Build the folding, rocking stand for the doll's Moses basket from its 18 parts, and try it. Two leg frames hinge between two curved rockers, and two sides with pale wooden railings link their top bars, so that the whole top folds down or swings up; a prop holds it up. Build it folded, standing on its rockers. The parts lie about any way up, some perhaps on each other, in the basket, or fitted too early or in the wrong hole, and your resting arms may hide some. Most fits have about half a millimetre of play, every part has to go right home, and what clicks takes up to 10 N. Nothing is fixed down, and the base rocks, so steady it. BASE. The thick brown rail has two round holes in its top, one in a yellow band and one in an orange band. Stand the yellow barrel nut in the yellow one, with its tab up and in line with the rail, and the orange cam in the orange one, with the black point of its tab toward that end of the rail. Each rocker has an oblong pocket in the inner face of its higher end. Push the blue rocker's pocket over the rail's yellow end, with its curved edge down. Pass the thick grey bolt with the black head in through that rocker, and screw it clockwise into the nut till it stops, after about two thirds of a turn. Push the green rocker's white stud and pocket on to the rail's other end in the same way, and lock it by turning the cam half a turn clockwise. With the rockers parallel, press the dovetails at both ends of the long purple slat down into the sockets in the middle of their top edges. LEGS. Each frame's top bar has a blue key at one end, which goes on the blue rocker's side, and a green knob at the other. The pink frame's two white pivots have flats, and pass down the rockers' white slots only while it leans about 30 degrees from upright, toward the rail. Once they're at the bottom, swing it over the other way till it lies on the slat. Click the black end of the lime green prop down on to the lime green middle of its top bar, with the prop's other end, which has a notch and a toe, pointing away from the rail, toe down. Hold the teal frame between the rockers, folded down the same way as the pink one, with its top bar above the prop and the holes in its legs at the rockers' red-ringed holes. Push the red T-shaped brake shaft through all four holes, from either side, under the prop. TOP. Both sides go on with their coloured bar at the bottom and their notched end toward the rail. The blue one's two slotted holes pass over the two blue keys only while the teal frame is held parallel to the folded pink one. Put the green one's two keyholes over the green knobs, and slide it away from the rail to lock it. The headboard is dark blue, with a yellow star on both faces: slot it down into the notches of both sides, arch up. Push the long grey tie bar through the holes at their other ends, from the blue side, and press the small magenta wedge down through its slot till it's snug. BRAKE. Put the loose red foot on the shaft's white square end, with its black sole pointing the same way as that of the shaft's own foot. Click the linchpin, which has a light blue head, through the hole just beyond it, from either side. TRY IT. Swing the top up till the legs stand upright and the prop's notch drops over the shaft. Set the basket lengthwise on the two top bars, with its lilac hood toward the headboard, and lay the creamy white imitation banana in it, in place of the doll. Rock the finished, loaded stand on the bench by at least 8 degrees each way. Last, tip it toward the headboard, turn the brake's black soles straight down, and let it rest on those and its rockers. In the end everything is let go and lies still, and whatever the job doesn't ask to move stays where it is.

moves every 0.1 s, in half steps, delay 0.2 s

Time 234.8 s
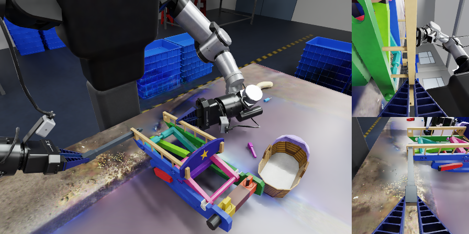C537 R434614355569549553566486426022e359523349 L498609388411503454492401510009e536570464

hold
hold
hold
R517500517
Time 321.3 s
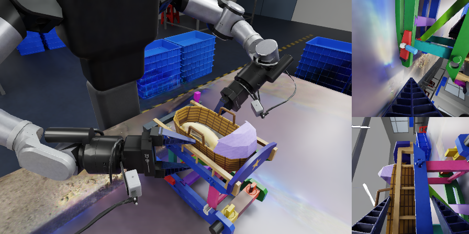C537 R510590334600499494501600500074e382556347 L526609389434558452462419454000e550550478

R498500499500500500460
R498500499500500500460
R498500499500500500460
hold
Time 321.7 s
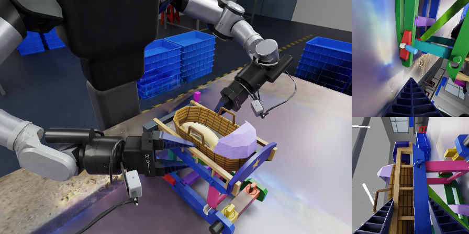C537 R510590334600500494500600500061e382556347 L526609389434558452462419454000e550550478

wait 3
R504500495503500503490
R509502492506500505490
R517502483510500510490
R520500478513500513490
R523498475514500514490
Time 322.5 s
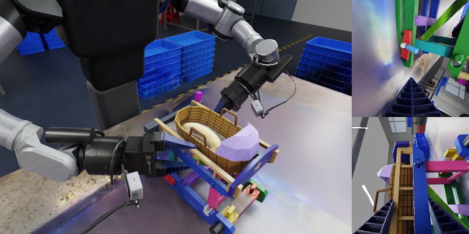C537 R511590332600503494497600504061e384554345 L526609389434558452462419454000e550550478

R523498475516500515490
R518498478511500512490
R511498486507500508490
R506500492
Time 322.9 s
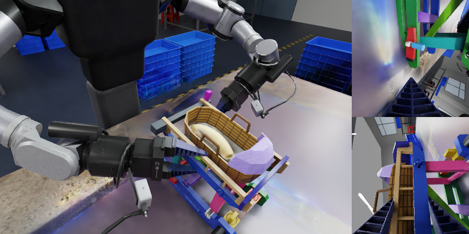C537 R515590328599513495488598514061e388549341 L526609389434558452462419454000e550550478

hold
hold
hold
R497502500500500497490
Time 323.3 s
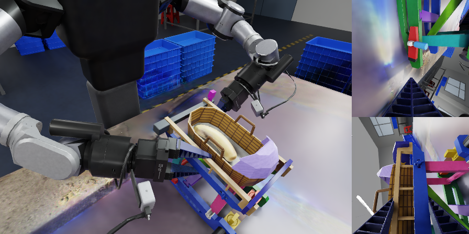C537 R516590327599515495486598516061e389547340 L526609389434558452462419454000e550550478

R495502503
R488504511492500494490
R485504519488500490490
R479504527487500487490
R476502530484500485490
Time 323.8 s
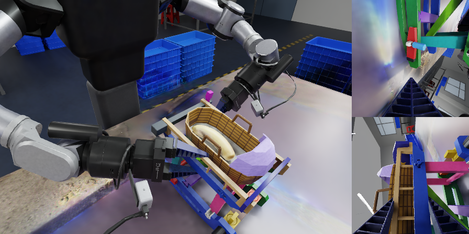C537 R515590328599511495489599512061e387549341 L526609389434558452462419454000e550550478

R474500533483500483490
R472498534483500483490
R472496534483500483490
R474494533483500483490
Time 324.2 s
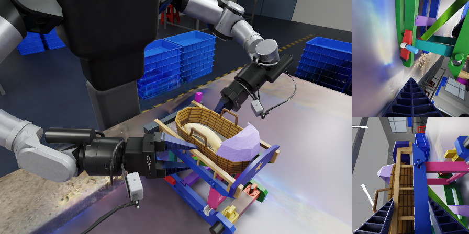C537 R510590334600500494500600499061e383556346 L526609389434558452462419454000e550550478

R477492528486500486490
R481492523487500487490
R486494517492500491490
R493496512495500493490
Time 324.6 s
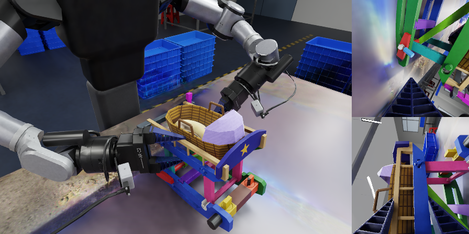C537 R504589340599487495512598486061e379560351 L526609389434558452462419454000e550550478

R497496507
R499498504
hold
R500498503
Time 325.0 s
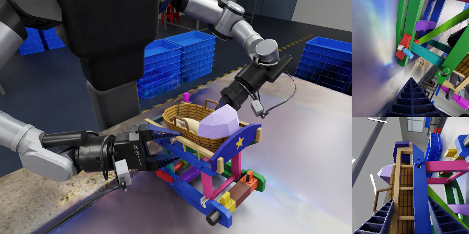C537 R503589341599485495514598485061e378562352 L526609389434558452462419454000e550550478

R500498503
R500498503
hold
R504500498500500503490
R509502495503500505490
R518506484511500512490
R523508475516500515490
R527506473517498517490
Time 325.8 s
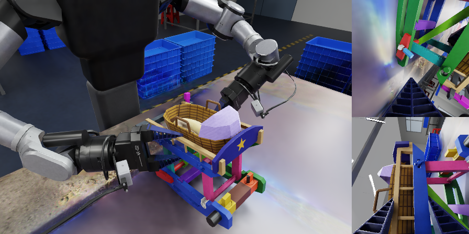C537 R505589339599489494510599488061e379560350 L526609389434558452462419454000e550550478

R529506470521498519490
R528502468519500518490
R525500472517500517490
R519500479514500511490
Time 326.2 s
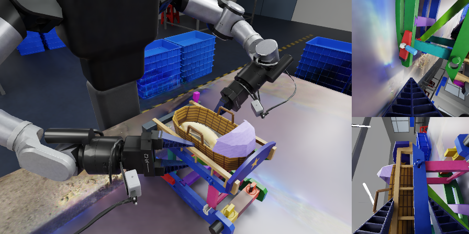C537 R510590333600502494498600502061e383555346 L526609389434558452462419454000e550550478

R514500486507500508490
R506500492
hold
hold
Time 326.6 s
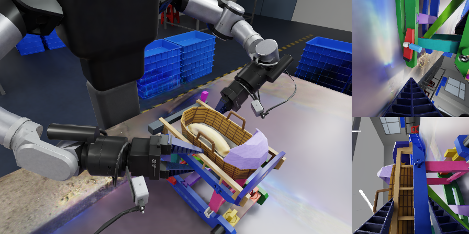C537 R513590330599508494492599508061e386552343 L526609389434558452462419454000e550550478

hold
L475510480500498500500
L451520458497496500500
L459514472
L485506493
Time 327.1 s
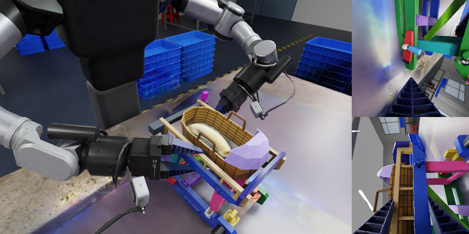C537 R513590330599509494492599508061e386551343 L524611386435558450463419454000e549551478

L502504501
L502504501
L502504501
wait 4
L488512493
L477524484
L469528481
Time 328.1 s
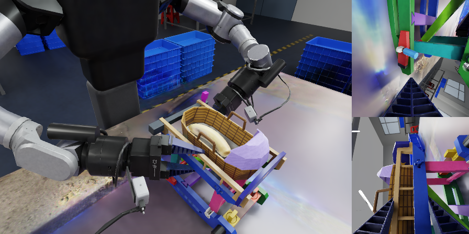C537 R513590330599509494492599509061e386551343 L520612384435557450463419455000e548553476

L472528480
L482530488
L493534497
L503538500
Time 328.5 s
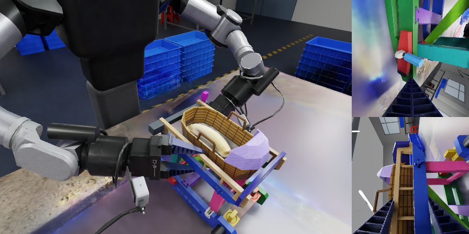C537 R513590330599509494492599509061e386551343 L514618380435557450463419455000e547557473

L503542500
L507540495
L509538492
L515532484
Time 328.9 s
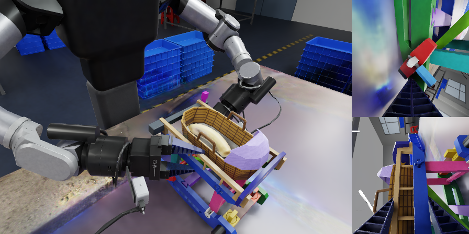C537 R513590330599509494492599509061e386551343 L514627379435557450463419455000e544561469

L519528479
L517516483
L512508489
L508502493
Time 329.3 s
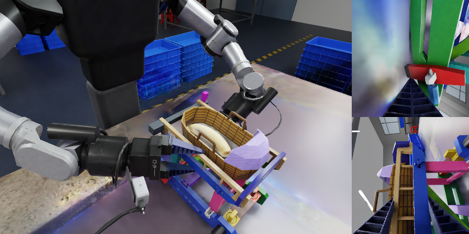C537 R513590330599509494492599509061e386551343 L517633376435557450463419455000e541563463

L505502494
L503500493
L501498496
L501496496
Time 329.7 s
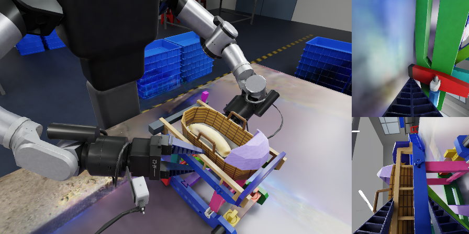C537 R513590330599509494492599509061e386551343 L518634376435558450463419454000e540564461

L501496498
L501496498
L500496497
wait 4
L497498503500502500500
L496498505
L509488515
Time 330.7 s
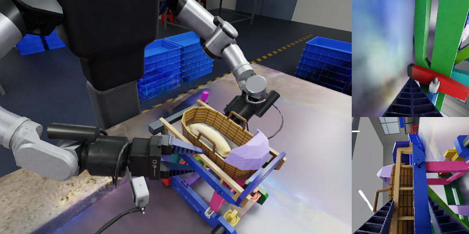C537 R513590330599509494492599509061e386551343 L518633375435557450463419455000e541563461

L521482522
L528480525
L526480526
L515488517
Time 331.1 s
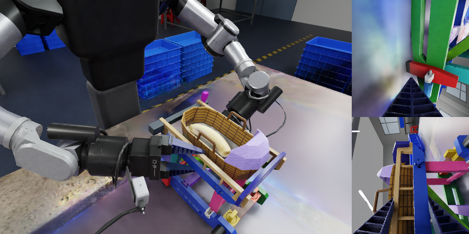C537 R513590330599509494492599509061e386551343 L521630378435557450462419456000e542562463

L504500508
L497504503
L500504503
L499504504
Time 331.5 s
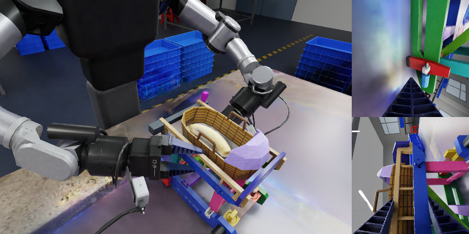C537 R513590330599509494492599509061e386551343 L523628380435557450463419455000e544560465

L497504503
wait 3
R497502503500500497490
R494502508
R492502509497500495490
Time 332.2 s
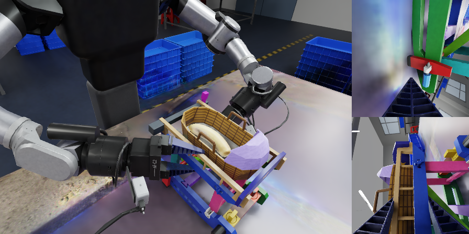C537 R513590330599508494492599508061e386551343 L523628380435557450463419455000e544560465

R492502509495500496490
R496500505
hold
hold
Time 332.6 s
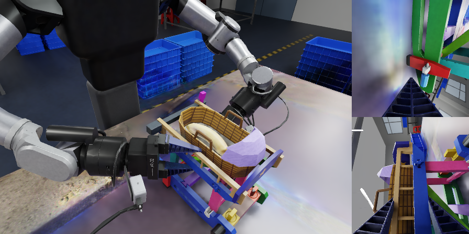C537 R512590331600506494495600506061e385553344 L523628380435557450463419455000e544560465

hold
R500500503500500500520
R499500502500500500520
R499500502501500498517
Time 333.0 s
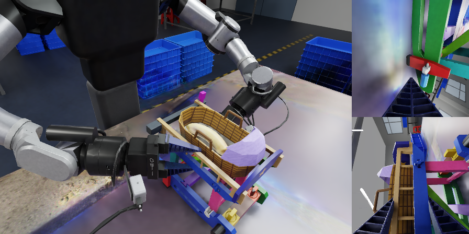C537 R512590331600506494495600506062e384553344 L523628380435557450463419455000e544560465

hold
hold
hold
hold
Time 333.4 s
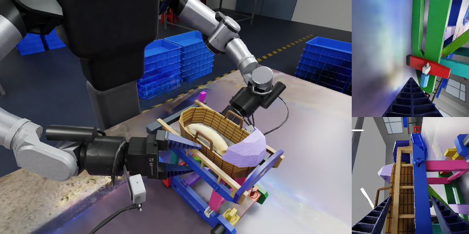C537 R512590331600505494495600506079e383553344 L523628380435557450463419455000e544560465

R483500502
R465498502
R446496500
R436494503
R446496503
R461496504
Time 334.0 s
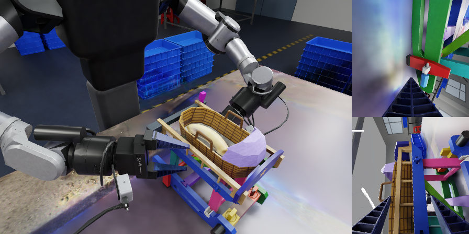C537 R504590332600505494495600507079e379551345 L523628380435557450463419455000e544560465

R482494503
R494498501
hold
hold
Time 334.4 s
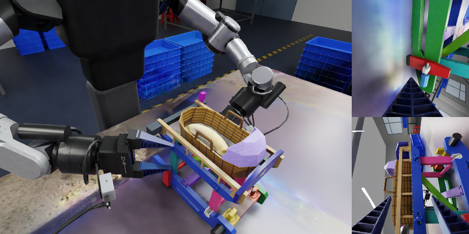C537 R497590332600506494495600507079e373547346 L523628380435557450463419455000e544560465

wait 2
R478488480 L520482513
R454478461 L539466528
R443480449 L545450533500500500540
R444482452 L533442529500500500540
R467492471 L535426533500500500540
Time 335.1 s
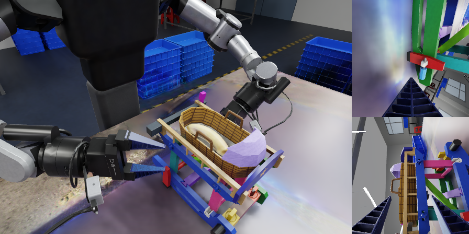C537 R490586326600505494496600507079e371542345 L529622385434557451463419455010e546557469

R489500488 L540414543500500500530
L545408543498500499517
L543408545498500499507
L534426535
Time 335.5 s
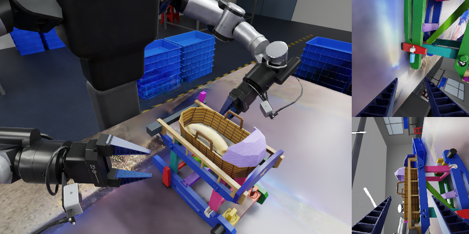C537 R486585322600505494495600507079e369538345 L535608391435557451463419454055e550549476

L526446526
L511472512e502494504
L506488502e498504499
hold
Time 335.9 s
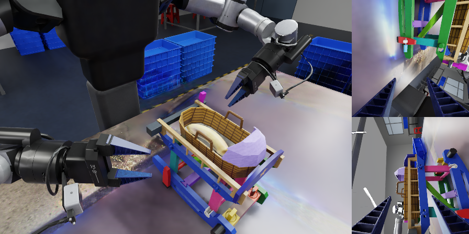C537 R486585322600505494495600507079e369538345 L541595398435558451463419455059e552542481

hold
hold
hold
hold
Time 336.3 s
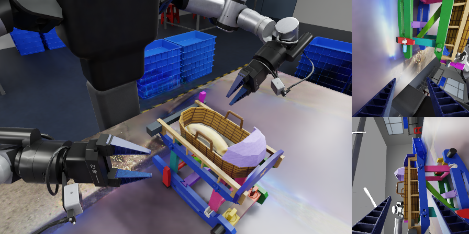C537 R486585322600505494495600507079e369538345 L542595398435557450463419455059e552543482

hold
hold
hold
hold
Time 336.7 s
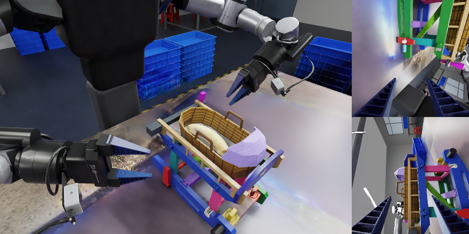C537 R486585322600505494495600507079e369538345 L542595398435557450463419455059e552543482

hold
hold
hold
hold
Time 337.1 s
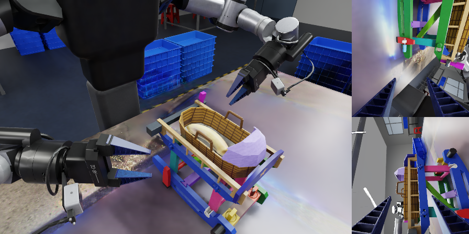C537 R486585322600505494495600507079e369538345 L542595398435557450463419455059e552543482

hold
hold
hold
hold
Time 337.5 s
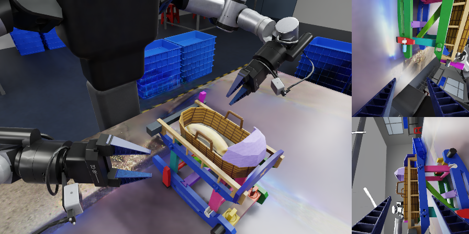C537 R486585322600505494495600507079e369538345 L542595398435557450463419455059e552543482

done
